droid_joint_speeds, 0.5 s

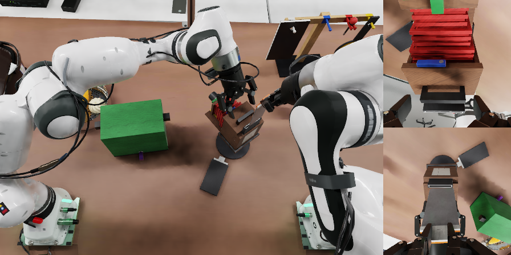R joints -19 -78 35 -138 50 89 149, 231 -221 466, 31 24 -92, -64 77 -1, 26. L joints -46 39 -17 -69 -29 110 -86, 291 -185 290, -49 -38 -79, 61 -79 0, 89. Camera -151 -7 1105, 42 0 -91, 2 -100 1

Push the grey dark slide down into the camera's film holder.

[-0.06, -0.05, 0.00, 0.00, 0.05, -0.04, -0.03, 1.00, 0.00, 0.00, 0.00, 0.00, 0.00, 0.00, 0.00, 0.00]
